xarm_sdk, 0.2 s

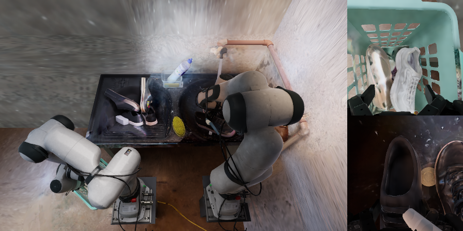R 411 -228 -51, -12 7 -99, 75 -64 -14, 75. L 129 631 -384, 31 -6 -95, 69 -67 27, 89. Camera -184 17 1000, 51 0 -86, -2 -100 -1
right.set_servo_cartesian([410.6, -228.3, -50.8, -172.1, 1.6, 49.6])
right.set_gripper_position(712)
left.set_servo_cartesian([129.0, 631.1, -384.1, 164.0, -9.5, 48.9])
left.set_gripper_position(850)

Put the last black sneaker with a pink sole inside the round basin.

right.set_servo_cartesian([409.9, -227.9, -71.4, -172.4, 1.2, 49.9])
right.set_gripper_position(331)
left.set_servo_cartesian([127.7, 615.9, -282.6, 162.5, -8.1, 49.3])
